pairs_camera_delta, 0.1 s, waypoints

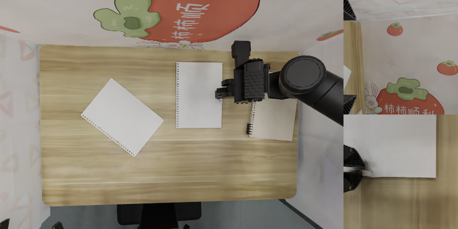R 190 -73 685, -7 4 100, 100 0 7, 9. L -316 225 409, 10 -99 10, 99 11 7, 108. Camera 699, 7 3 -100

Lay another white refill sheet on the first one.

R: position x=+1 y=+0 z=+5 rotation rx=-0.3 ry=+0.1 rz=+0.7 grip=-9 | L: position x=-1 y=-1 z=+0 rotation rx=+0.1 ry=+0.0 rz=+0.0
